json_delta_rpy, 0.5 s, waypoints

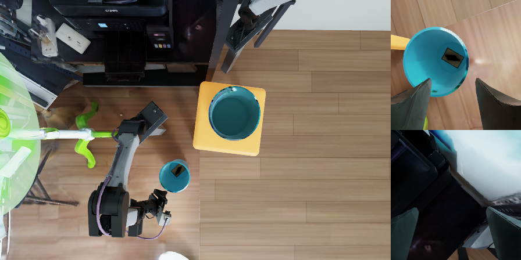R 271 -253 854, 83 1 -56, 1 -100 1, 87. L -311 498 394, -54 -45 -71, -48 86 -18, 57. Camera -178 173 1404, 1 -2 -100, -69 -72 1

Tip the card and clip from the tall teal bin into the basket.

{"right": {"position": {"x": 0.0, "y": 0.0, "z": 0.1}}, "left": {"position": {"x": -36.2, "y": -20.3, "z": -106.5}, "rotation": {"roll": -1.0, "pitch": 11.3, "yaw": 7.3}, "grip": 0.65}}
